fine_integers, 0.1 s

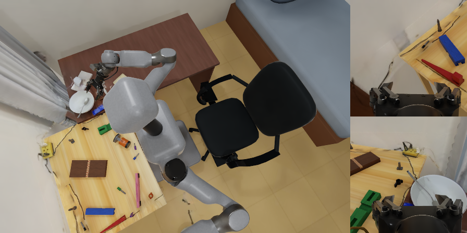R 294 -456 152, 76 29 -58, 36 -93 1, 88. L 402 451 130, 76 -25 -60, -53 -77 -35, 88. Camera -7 210 1188, -13 -28 -95, -90 43 0
29412,-45570,15184,-26185,-4885,-13426,8780,40220,45077,13003,-25580,10335,-13668,8780

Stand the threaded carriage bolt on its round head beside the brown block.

29412,-45570,15183,-26185,-4885,-13426,8780,46296,44072,12292,-23224,12811,-12736,8780
